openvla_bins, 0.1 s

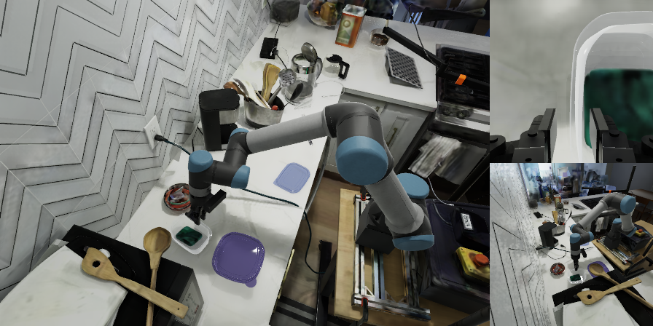R -166 204 1131, -10 74 66, -56 51 -65, 24. Camera 1093, 1 -63 -78

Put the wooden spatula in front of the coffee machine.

128 125 125 128 128 128 137
